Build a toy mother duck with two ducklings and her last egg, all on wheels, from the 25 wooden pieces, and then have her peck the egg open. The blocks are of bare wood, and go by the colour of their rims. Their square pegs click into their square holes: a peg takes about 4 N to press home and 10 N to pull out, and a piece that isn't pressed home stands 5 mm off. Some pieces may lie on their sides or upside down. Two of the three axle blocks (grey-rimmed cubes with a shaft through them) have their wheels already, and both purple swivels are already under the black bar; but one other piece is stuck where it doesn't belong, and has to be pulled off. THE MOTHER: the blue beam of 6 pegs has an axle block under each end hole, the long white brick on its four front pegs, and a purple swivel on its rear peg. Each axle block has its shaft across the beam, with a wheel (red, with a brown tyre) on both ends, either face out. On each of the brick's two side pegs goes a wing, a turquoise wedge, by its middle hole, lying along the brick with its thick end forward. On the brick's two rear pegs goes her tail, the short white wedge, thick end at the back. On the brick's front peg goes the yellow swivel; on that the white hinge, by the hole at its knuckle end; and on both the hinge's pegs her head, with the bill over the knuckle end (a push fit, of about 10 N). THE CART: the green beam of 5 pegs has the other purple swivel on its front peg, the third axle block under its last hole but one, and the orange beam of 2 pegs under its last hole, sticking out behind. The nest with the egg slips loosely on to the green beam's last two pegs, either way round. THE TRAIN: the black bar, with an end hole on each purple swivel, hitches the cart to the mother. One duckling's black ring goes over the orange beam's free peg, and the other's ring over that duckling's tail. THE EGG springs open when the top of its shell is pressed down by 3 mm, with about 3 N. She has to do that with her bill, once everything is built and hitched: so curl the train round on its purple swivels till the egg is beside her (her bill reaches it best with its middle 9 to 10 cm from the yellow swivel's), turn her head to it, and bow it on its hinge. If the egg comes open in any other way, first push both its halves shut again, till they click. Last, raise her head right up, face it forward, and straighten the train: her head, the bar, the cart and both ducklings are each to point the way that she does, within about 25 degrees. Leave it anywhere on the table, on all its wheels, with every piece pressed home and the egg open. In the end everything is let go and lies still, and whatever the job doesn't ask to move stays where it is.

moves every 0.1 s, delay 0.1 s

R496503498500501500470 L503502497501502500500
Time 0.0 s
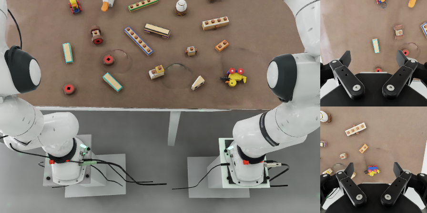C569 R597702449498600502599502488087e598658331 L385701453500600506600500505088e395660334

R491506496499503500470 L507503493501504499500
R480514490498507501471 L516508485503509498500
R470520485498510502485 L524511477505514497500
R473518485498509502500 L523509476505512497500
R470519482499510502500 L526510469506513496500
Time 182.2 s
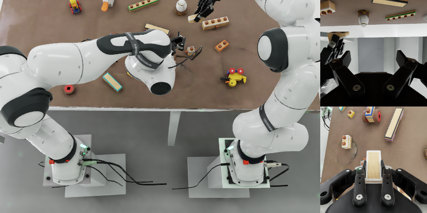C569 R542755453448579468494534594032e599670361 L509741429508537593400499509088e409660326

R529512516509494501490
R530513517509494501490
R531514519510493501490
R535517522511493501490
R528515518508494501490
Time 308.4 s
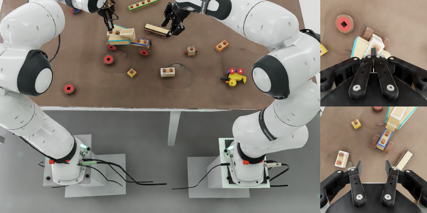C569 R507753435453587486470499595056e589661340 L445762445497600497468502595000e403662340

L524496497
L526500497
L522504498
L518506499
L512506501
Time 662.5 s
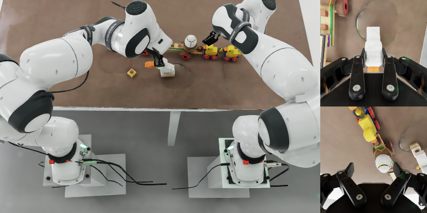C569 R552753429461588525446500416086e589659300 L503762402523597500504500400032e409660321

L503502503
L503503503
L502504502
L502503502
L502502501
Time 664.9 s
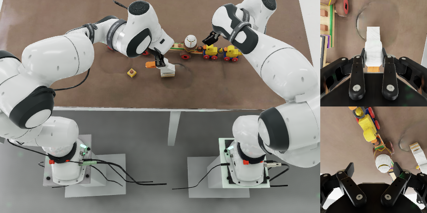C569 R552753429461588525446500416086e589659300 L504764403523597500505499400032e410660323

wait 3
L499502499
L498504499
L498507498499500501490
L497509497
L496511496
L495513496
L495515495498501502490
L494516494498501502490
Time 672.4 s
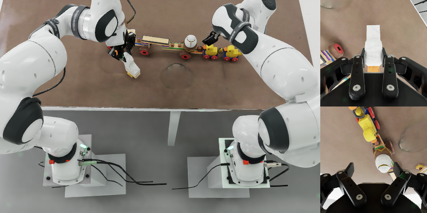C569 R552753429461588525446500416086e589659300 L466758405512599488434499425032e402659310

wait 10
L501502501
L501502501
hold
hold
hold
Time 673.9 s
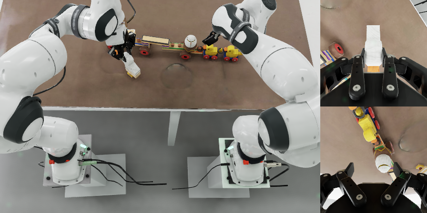C569 R552753429461588525446500416086e589659300 L466758405513598488434499425032e403659311

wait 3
L500502500
L500503500500501499490
L500504500
L500505500
L500504500
L500504500
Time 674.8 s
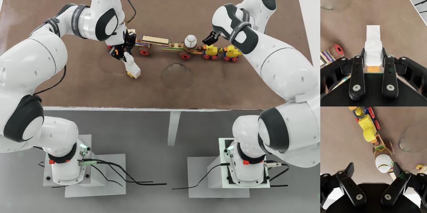C569 R552753429461588525446500416086e589659300 L466758405513598487433499426032e403659312

L501503500
L501503500
L500503500
L500503500
L500503501
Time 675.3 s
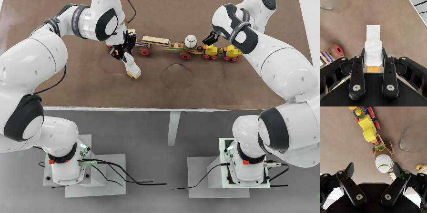C569 R552753429461588525446500416086e589659300 L467758405513598486433499426032e403659312

L500502500
hold
L500501500
hold
hold
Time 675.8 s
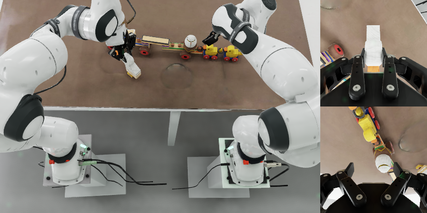C569 R552753429461588525446500416086e589659300 L466759405514598487433499426032e403659312

hold
L500500499
L500501499
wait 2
L501501499
L501501499
L500502499
L500502499
L500503500
L499504500
L500504500
L500505500
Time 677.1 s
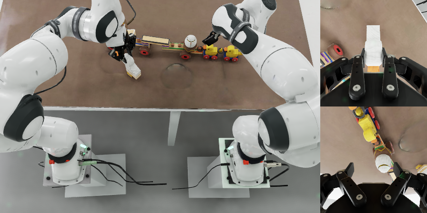C569 R552753429461588525446500416086e589659300 L466760405514598487433500426032e403659312

L500506500
L500507499
L500508499499500500490
L499510499
L499511498
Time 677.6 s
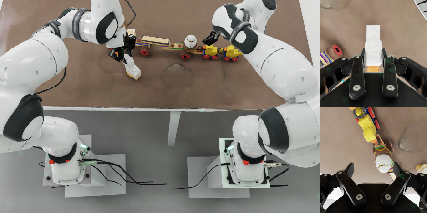C569 R552753429461588525446500416086e589659300 L466761405514598488433500426032e403659312

L499512498498500501490
L498513498
L498513498
L499513497
L499513497
L499513497
L499513497
L499513497
L499513497
L499512497
L500505499499500501490
L500498501500500500490
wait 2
L500494501
L500491501
L500480500
L499471499
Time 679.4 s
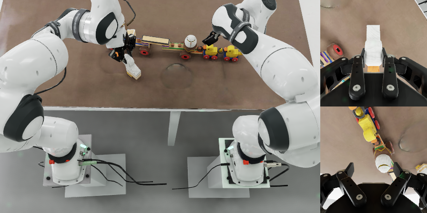C569 R552753429461588525446500416086e589659300 L467761405514598488433501425032e403659312

L497460499
L495450499499498501490
L488447507499495501490
L482448515500491502490
L475457525499487502490
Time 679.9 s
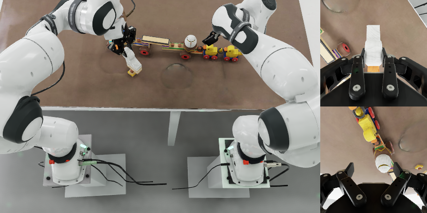C569 R552753429461588525446500416086e589659300 L467749407516598488434502425032e402659311

L470465532499484503490
L469473533498484504490
L469477535498484505490
L469480538497484505490
L470482540497484505490
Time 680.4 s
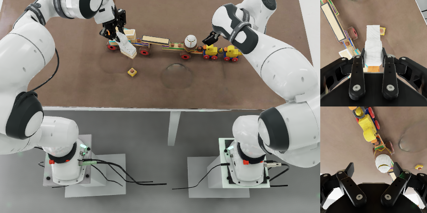C569 R552753429461588525446500416086e589659300 L460737418521598493447505415032e402659312

L469483543496483505490
L468482544496483505490
L469482543496483505490
L469483543496483505490
L470485541496484506490
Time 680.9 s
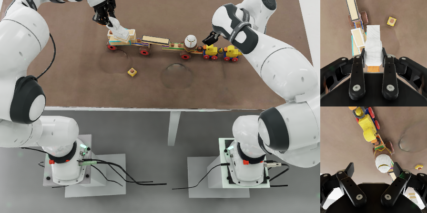C569 R552753429461588525446500416086e589659300 L452731432523597496464504407032e401659320

L472488536496486506490
L475496531496488505490
L478502525497490505490
L481506519497491505490
L484508513498493506490
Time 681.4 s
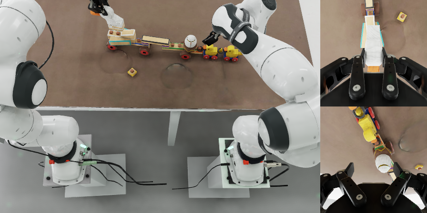C569 R552753429461588525446500416086e589659300 L447729443523597497476502403032e401659329

L487508510498495506490
L488508508499496505490
L489509508500497505490
L489509507500497505490
L489510506500497505490
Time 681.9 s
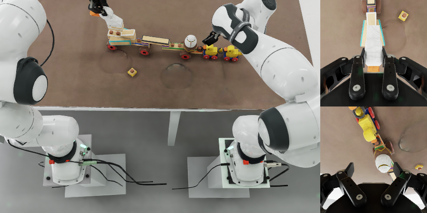C569 R552753429461588525446500416086e589659300 L446732444523597495479500402032e401660331

L489511505500497505490
L489509505500497505490
L489506505500497505490
L490504504500497505490
L490503505500497505490
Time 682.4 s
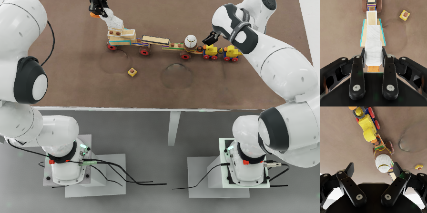C569 R552753429461588525446500416086e589659300 L446734445523597495479500402032e401660332

L490503505500497505490
L490503505500497505490
L491502504500498504490
L494501503500499503490
L497499503
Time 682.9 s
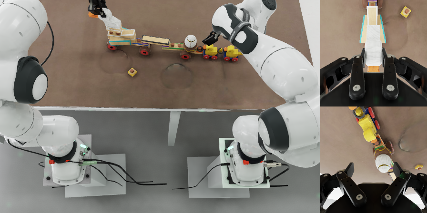C569 R552753429461588525446500416086e589659300 L443735445520598496481499402032e401660332

L499499502
L500498502
L501498501
hold
hold
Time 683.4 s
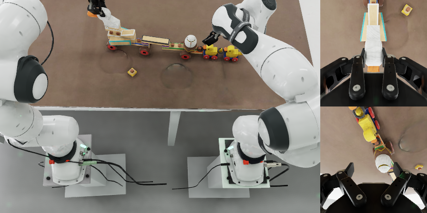C569 R552753429461588525446500416086e589659300 L443735446519598496481500402032e401660332

hold
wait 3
L502498494500502500490
L505495489500504500490
L512490478499508500490
L518485467499513500490
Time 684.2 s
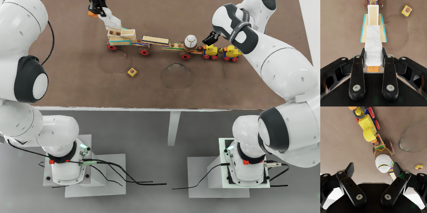C569 R552753429461588525446500416086e589659300 L444735445519598496480499402032e401660332

L516485468500512499490
L518484462501515499490
L519485456501516498490
L521487452501518498490
L524494447500518497490
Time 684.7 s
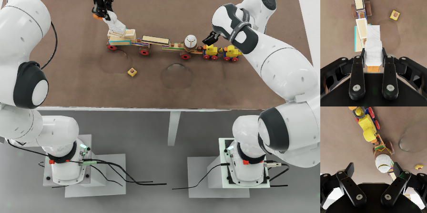C569 R552753429461588525446500416086e589659300 L451731437516598491466497406032e402659329

L525501445500519496490
L524506446500518495490
L523515448500517495490
L521521450500516495490
L520525454500515495490
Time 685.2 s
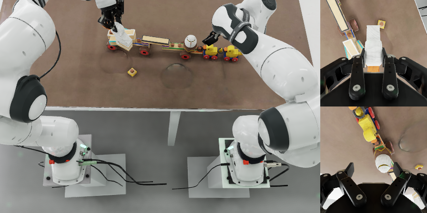C569 R552753429461588525446500416086e589659300 L459732422513598487447496415032e402659321

L519531459501513494490
L517536464501512494490
L513534470501509494490
L509532476501507494490
L507528481502505494490
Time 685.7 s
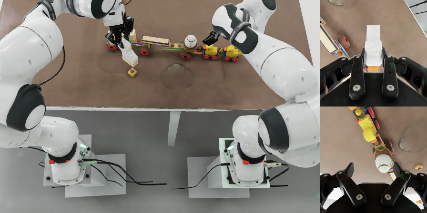C569 R552753429461588525446500416086e589659300 L465744411510598483435494424032e403659318

L505524484502504494490
L505518486502503494490
L504515488502502494490
L504512489502501494490
L504511490501501494490
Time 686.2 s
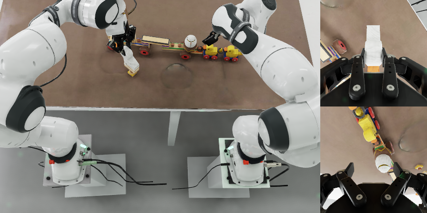C569 R552753429461588525446500416086e589659300 L466753409510598483433494426032e403659317

L504511491501501494490
L504510491501501494490
L504510492501501494490
L505511492501501494490
L505508492501501494490
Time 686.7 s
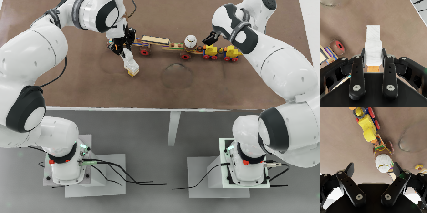C569 R552753429461588525446500416086e589659300 L465756408510598483433495426032e403659317

L506506493501501494490
L506504493501501494490
L506502493501501494490
L506502493501501494490
L506502493501501494490
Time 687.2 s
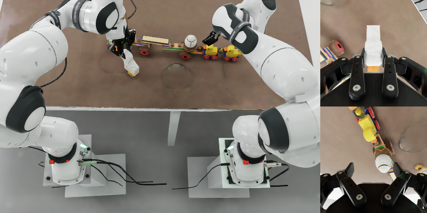C569 R552753429461588525446500416086e589659300 L465757408510598484433495426032e403659317

L503501493501501495490
L500500494
L497497496
L497496498
L498496499
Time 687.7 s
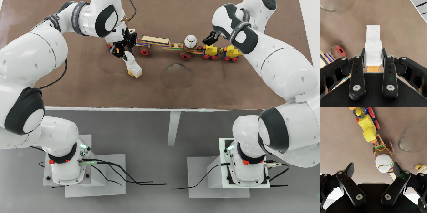C569 R552753429461588525446500416086e589659300 L467759407515597484432499427032e403659316

L499498500
hold
hold
L501502500
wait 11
L501502501
L501502501500500498490
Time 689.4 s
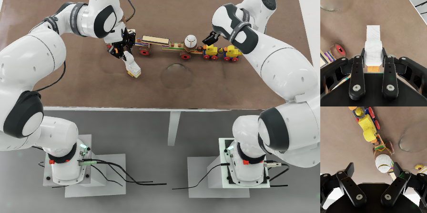C569 R552753429461588525446500416086e589659300 L466758406515598485432499427032e402659314

L501502501
L500502502
L498502502
L498502502
L498502501
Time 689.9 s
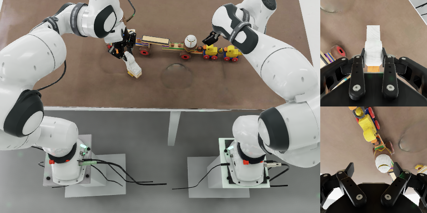C569 R552753429461588525446500416086e589659300 L467758406517597484432500427032e402659315

L498502501
L498502501
L498501501
hold
hold
hold
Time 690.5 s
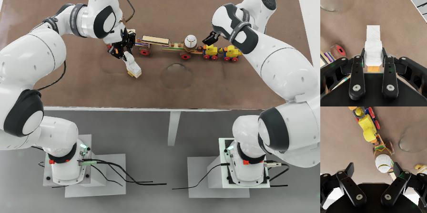C569 R552753429461588525446500416086e589659300 L467759407517597485432500427032e402659315

L500500499
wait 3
L500500499
L500501500
hold
hold
L499501499
L500501499
L500501500
L500501500
L500502500
L500503500
L500504500
L500505499
L500506499
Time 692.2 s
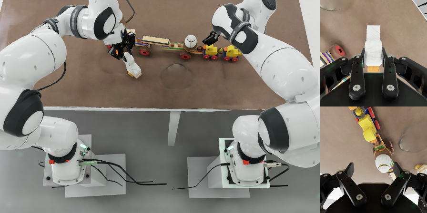C569 R552753429461588525446500416086e589659300 L466760406517597485432501427032e402659315

L500507499
L499508499499500501490
L499509499
L499511498
L499513498
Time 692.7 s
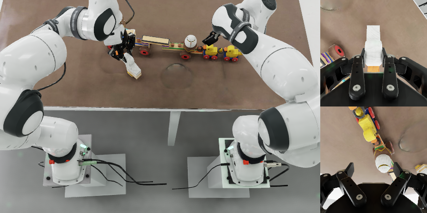C569 R552753429461588525446500416086e589659300 L466761406517597485432501427032e402659315

L498514498
L498513498
L499512498
L499510498
L499510498
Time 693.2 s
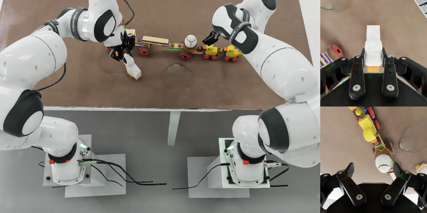C569 R552753429461588525446500416086e589659300 L466762406517597485432501426032e402659314

L499510498
L499510498
L499510498
L499510498
L500505499
L501499500500500500490
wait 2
L501495500
L501491500
L501481500
L501470500
L499458500
L496450499499499501490
L490448507499495501490
L484450515499491502490
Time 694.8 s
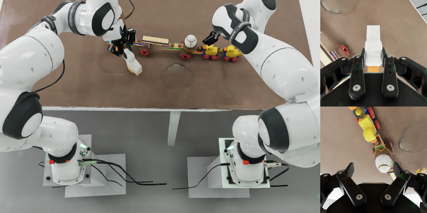C569 R552753429461588525446500416086e589659300 L467753407519597486432503427032e401659313

L477459525498487503490
L472467532498484503490
L470475533497484504490
L469479536497484505490
L470482539496483505490
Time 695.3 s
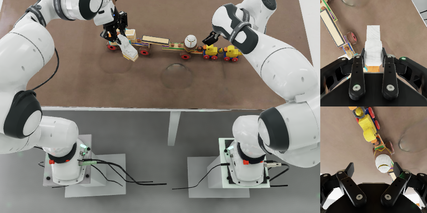C569 R552753429461588525446500416086e589659300 L462739416524597490443505418032e401659313

L471484541496484506490
L470484544496483506490
L469484545496483506490
L470484544496484506490
L469486544496484505490
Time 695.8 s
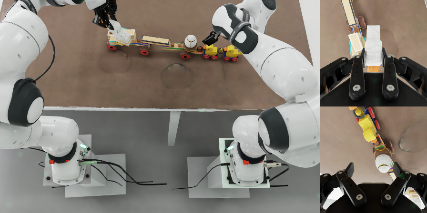C569 R552753429461588525446500416086e589659300 L454732429526596494460505409032e401659319

L470488541496484505490
L472491537495486506490
L475499531495488506490
L479505526496490506490
L482508521496492506490
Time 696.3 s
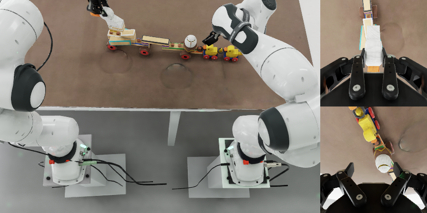C569 R552753429461588525446500416086e589659300 L447728441527596497474504403032e400659326

L485511515497494506490
L487511512498495505490
L488512510498496505490
L489512509499496505490
L489512508499497505490
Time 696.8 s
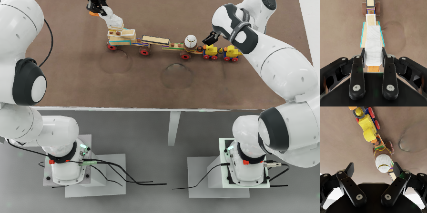C569 R552753429461588525446500416086e589659300 L445731444527596495478501402032e400659330

L489513507499497505490
L489514507499497505490
L489512507500497505490
L490510507500497505490
L490507506500497505490
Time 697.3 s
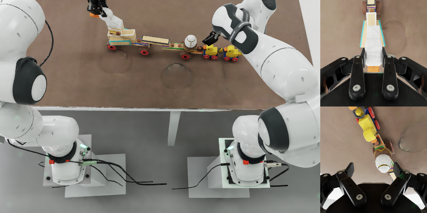C569 R552753429461588525446500416086e589659300 L445734444527596495479501402032e400660331

L490505506499498505490
L490505505499498505490
L490505505499498505490
L492504505499498505490
L495502505499498503490
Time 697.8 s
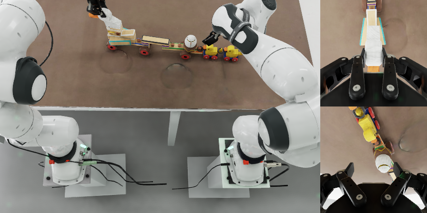C569 R552753429461588525446500416086e589659300 L443735445524597495480500402032e400660331

L498500504
L500499503
L501498502
hold
hold
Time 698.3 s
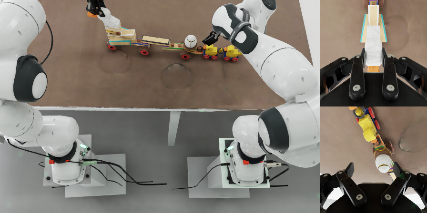C569 R552753429461588525446500416086e589659300 L442735446522597496481500402032e400660332

L500499498
L499500497
L499500497
L499500498
hold
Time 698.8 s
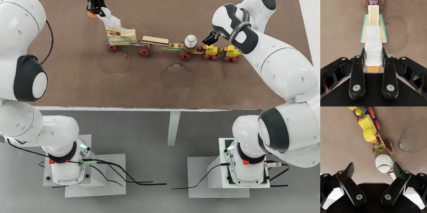C569 R552753429461588525446500416086e589659300 L443735446522597495481499402032e400660333

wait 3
L500500499
L500501499500499501490
L500501499500498501490
L500502499500497501490
L501502499
L501503499
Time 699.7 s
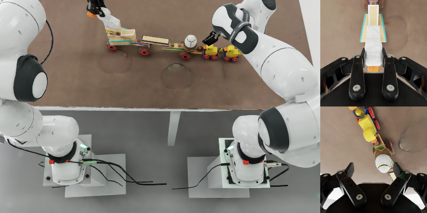C569 R552753429461588525446500416086e589659300 L442735446522597495483499402032e400660333

L501503499
L500503500
L500503500
L500503500
L501503500
L501503500
L501503500
L500502501
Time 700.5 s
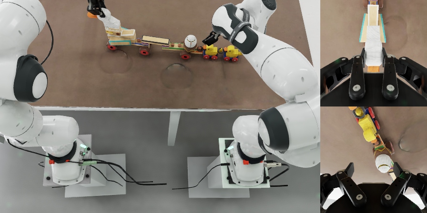C569 R552753429461588525446500416086e589659300 L443736445521598495483498401032e400660333

hold
hold
L500500500
hold
L500500499
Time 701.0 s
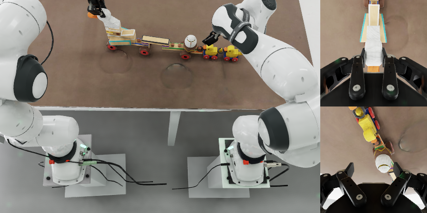C569 R552753429461588525446500416086e589659300 L443737446522598495484499401032e400660333

L500501499
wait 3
L500500499
L500501499
hold
L500501499
L500501499
L500502499
